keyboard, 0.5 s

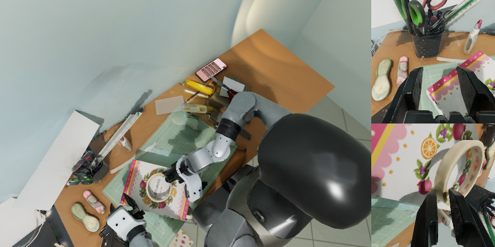R -53 660 88, -54 82 -18, -71 -56 -42, 13. L -198 631 21, -60 39 70, 76 -1 66, 41. Camera 770, 0 92 39, 100 0 0

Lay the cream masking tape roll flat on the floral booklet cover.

R> f15 s2 x13 L> x1
